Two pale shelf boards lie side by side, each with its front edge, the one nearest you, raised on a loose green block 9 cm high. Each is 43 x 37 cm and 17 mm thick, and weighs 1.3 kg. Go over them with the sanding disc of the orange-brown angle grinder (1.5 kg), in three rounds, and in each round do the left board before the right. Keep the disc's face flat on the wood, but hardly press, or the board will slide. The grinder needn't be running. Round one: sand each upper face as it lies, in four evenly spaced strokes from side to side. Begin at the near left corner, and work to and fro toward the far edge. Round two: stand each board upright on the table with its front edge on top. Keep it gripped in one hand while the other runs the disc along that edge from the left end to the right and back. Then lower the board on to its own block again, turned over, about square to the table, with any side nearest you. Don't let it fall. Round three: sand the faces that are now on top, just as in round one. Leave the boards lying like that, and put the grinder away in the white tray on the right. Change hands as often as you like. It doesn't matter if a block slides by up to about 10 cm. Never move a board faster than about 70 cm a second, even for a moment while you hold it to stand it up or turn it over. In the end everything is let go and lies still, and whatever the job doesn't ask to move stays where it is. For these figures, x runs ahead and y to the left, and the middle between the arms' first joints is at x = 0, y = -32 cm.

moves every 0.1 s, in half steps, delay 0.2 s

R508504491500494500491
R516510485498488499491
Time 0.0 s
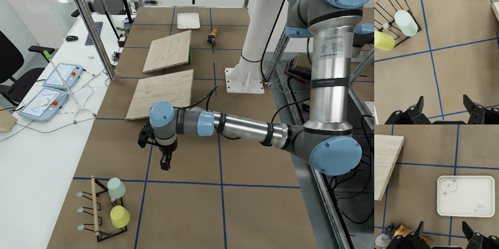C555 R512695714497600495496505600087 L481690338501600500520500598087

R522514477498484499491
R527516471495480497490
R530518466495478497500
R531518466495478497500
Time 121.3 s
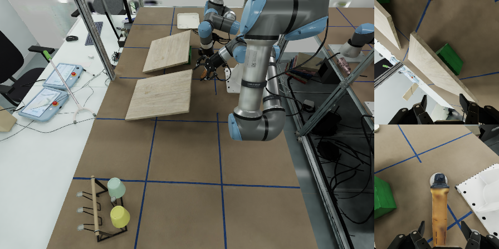C555 R539721543519594528584499446083 L512694474422561486551549429075

R503528503 L498502492492506509500
R503524503 L498502492493506506500
R503522503 L500502494493504506500
R501520504 L500502494495504506500
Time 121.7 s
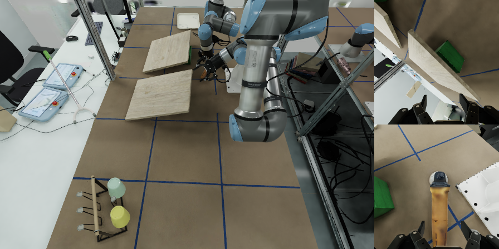C555 R539725543519594528584499446083 L511694473420558486548549427075

R501520504 L500502494493504506500
R501518504 L500504492494506508500
R501516504 L498504492494506508500
R503514503 L498504492494506508500
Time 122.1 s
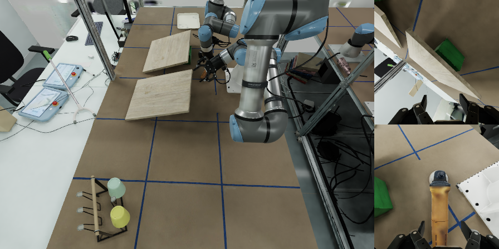C555 R539727543519594528584499446083 L511694472418556486545548425075

R503514503 L498502494494506508500
R503512503 L498502494493506506500
R501512504 L501502496495504506500
R501512502 L501502496495504506500
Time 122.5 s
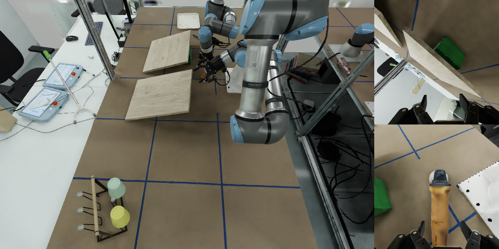C555 R539728543519594528584499446083 L510694471416552487542548423075

R501512502 L501502496495504506500
R501512502 L500502494495504506500
R501510504 L498502494495504506500
R501510504 L498502494495504506500
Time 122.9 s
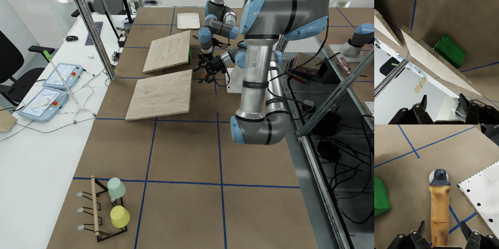C555 R539729543519594528584499446083 L510694471414550487540547421075

R503510503 L498504494495504506500
R503510503 L501504496495506506500
R503510503 L501504496495504506500
R501508502 L501502498497504503500
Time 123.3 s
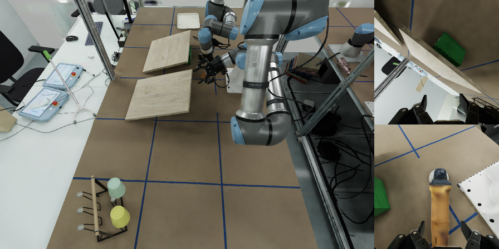C555 R539730543519594528584499446083 L510694470413548488537547420075

R501506502
R501506502
R501504502
R501504502
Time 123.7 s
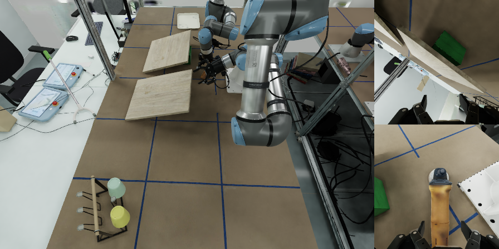C555 R539731543519594528584499446083 L510694469412546488535546419075

hold
hold
hold
hold
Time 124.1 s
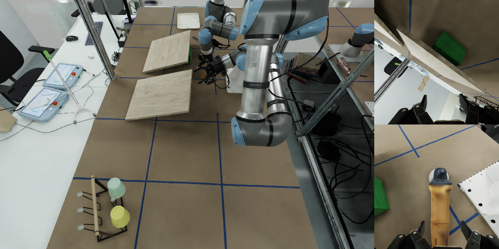C555 R539731544519594528584499446083 L510694469412546488535546419075

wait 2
R501510502
R502522506501500502500
R504534507
R505536509
R505540511501500504500
R505542511
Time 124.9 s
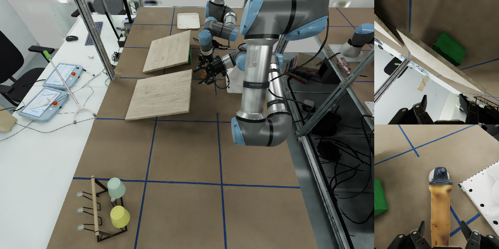C555 R540734544518594529584500446083 L510694469412546488535546419075

R505542511
R505542511
R502532508
R502528508501500502494
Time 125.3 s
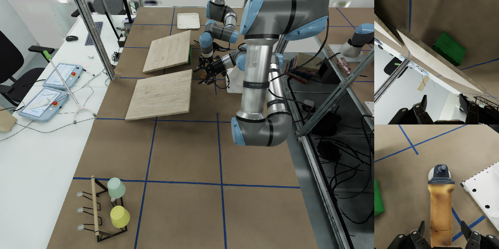C555 R540739546517594529584501446083 L510694469412546488535546419075

R504526507501500502494
R504526507500500500494
R504526507
R504524507
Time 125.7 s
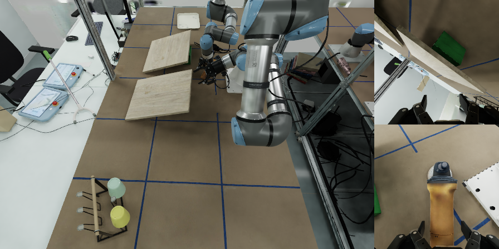C555 R541743547517594529584502446078 L510694469412546488535546419075

R504522507
R504518505
R504516505500500500493
R503516503500500500493
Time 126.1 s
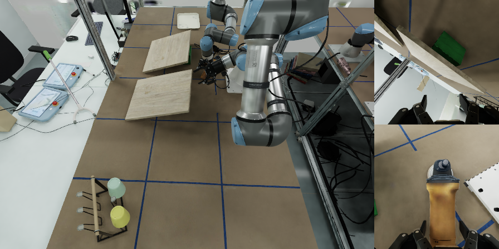C555 R541745548517594529584502446077 L510694469412546488535546419075

R503514503500500500493
R503514503
R501512504
R501512504
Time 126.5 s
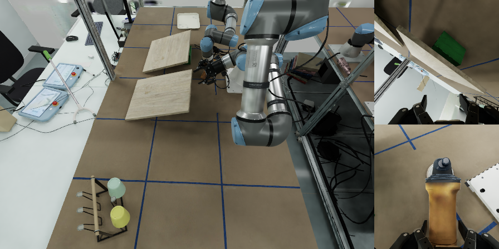C555 R542747548517594529584502446070 L510694469412546488535546419075

R501510504
R501510504
R501508502
R502508501
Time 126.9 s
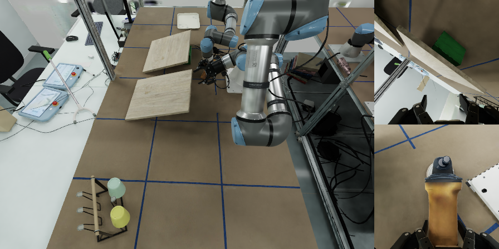C555 R542748548517594529584502446070 L510694469412546488535546419075

R502508501
R502506501
R501504502
hold
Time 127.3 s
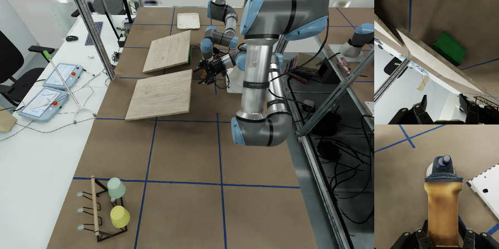C555 R542749549517594529584502446070 L510694469412546488535546419075

hold
R500498500
R500496500500500500460
R500494500500500500460
R500492500500500500460
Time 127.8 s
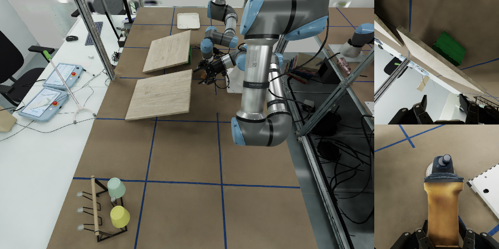C555 R542750549517594529584502446070 L510694469412546488535546419075

R499490498
R499492498500500500460
R501492498500500500460
R501494498500500500460
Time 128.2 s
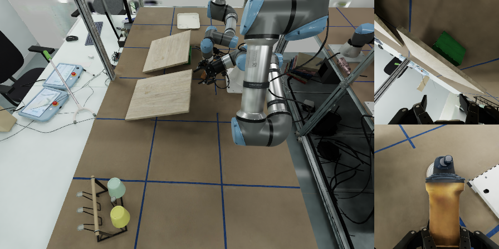C555 R542749549517594530584502446054 L510694469412546488535546419075

R501494496500500500460
R501494496
R501496496
R499496496
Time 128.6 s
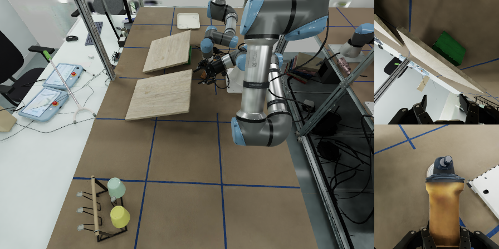C555 R542749549517594530584502446054 L510694469412546488535546419075

hold
hold
hold
hold
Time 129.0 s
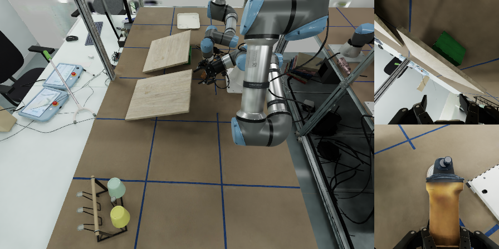C555 R542748549517594530584502446054 L510694469412546488535546419075

hold
R500492500 L495500489493508511500
R500484500 L489500478485514521500
R500482500 L489500476484516524500
R501476502 L486500469480520531500
R500472500 L485500465477524536500
R499476502 L489500470480522531500
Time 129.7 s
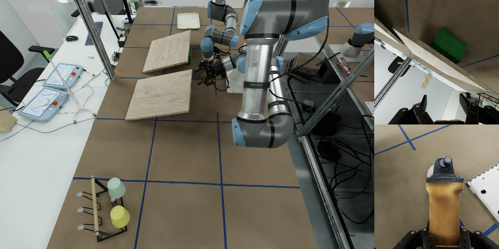C555 R542747549517594530584502446054 L509694467408539491527544415075

R498472501 L488500466479524534500
R500470500 L488498466477526536500
R500474500 L489498470480522531500
R500468500499498498490 L489498470481522533500
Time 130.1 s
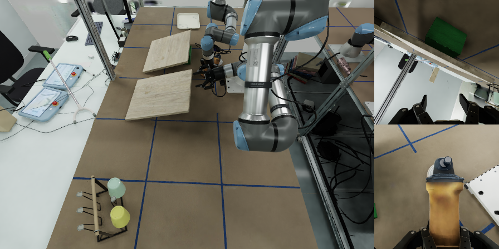C555 R542744549517594530584502446054 L507694463403525497513540409075

R500464500499498496490 L489498470481520533500
R500460500498496494490 L489500470481520533500
R500456500498496494490 L490500474483518528500
R500452500498496494490 L493500477485516525500
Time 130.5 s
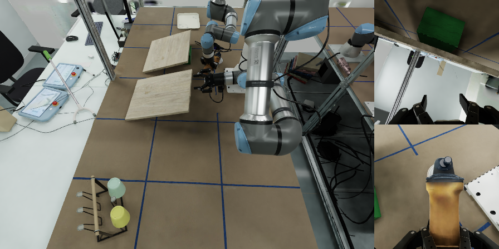C555 R542740549517594529585501447054 L505693459401511504499533406075

R501450502498494494490 L494500479487514520500
R501450502498494494490 L494500481489512520500
R501450502498494494490 L493500483489510518500
R500450500498494494490 L493500483491510517500
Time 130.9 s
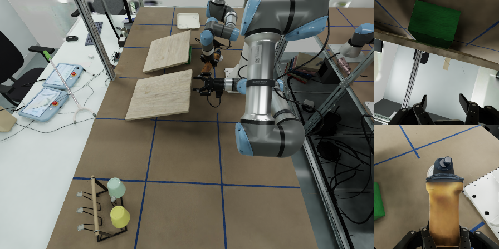C555 R542734549519594529586499448054 L504693457401502511490526404075

R500460500499496496490 L493500485492508515500
R500458500499494496490 L494500487491508513500
R500458500499494496490 L494500487493508512500
R498456501499492496490 L494500487491508513500
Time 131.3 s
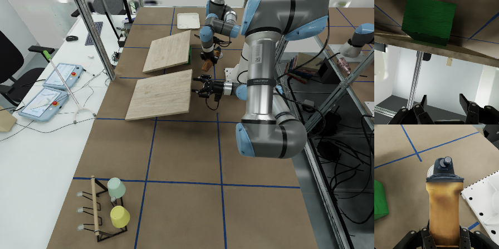C555 R542729549520594529587497450054 L504693455401496515484522404075

R498452501496492495490 L494500487492508515500
R498450501496490495490 L494500487492508515500
R498450501496490495490 L496498487492508515500
R498450501496490495490 L496498487492508515500
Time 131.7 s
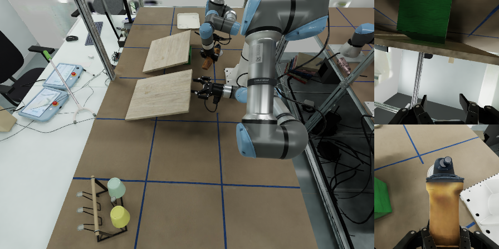C555 R542723549521594529588495453054 L503693454402491518480518404075

R498454501499492496490 L496500487493506512500
R496454501497490497490 L494500487491506513500
R494454502496488495490 L494500487491506513500
R492452502496486495490 L493500485491508513500
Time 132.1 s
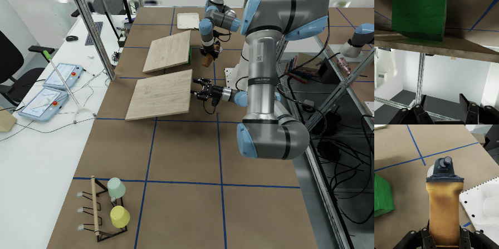C555 R542718549521593528590493457054 L503693452403486522476514404075

R492450500494484495490 L493500485492508515500
R492450500494484493490 L493500485492508515500
R492450500494484493490 L493500485490508516500
R492450500494484493490 L495500485490508516500
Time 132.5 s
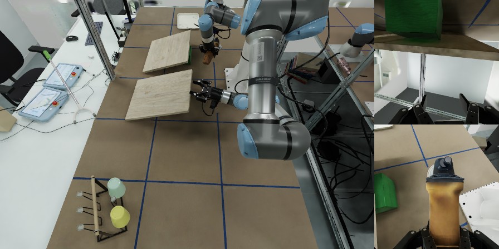C555 R541711549522594528592490463054 L502693451405480526472508404075

R492460502496486495490 L497500489491506513500
R492460502496486495490 L496500487491506513500
R490460503494484495490 L494500487491508513500
R490456501494482495490 L493500485490508516500
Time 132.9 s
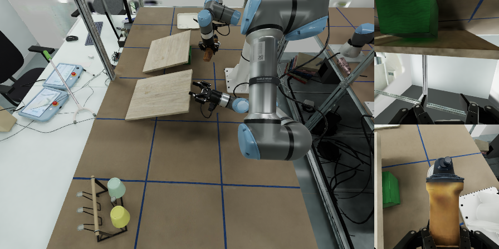C555 R540707549522594527594487469054 L502693450407477529469504405075

R490454501494480495490 L493500483490508516500
R488452502494480493490 L493500483489510518500
R488452502492480494490 L493500483489510518500
R490462501494484495490 L496500487491508513500
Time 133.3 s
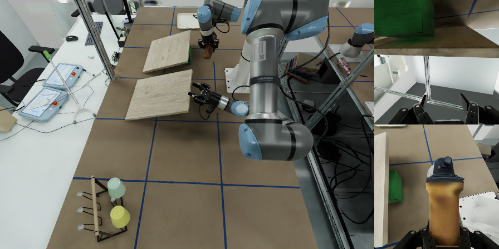C555 R538701549522594526596484477054 L501692448410471534466497406075

R490462501494484495490 L496500487491508513500
R490462501493482498490 L495500485490508516500
R488458502493480498490 L495500483489508518500
R486456502493478496490 L492500481487508519500
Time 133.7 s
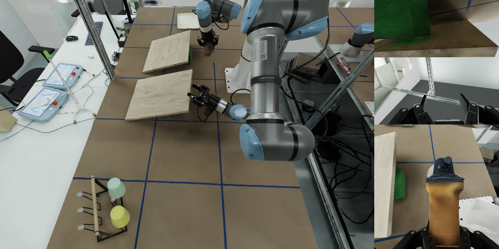C555 R537697549522594526597482484054 L501692446413468537463492407075

R486454502493478496490 L492500481485508521500
R488462502493482498490 L493500483488506516500
R486464502493478498490 L492500481487508519500
R484464501491474498490 L492500480484510522500
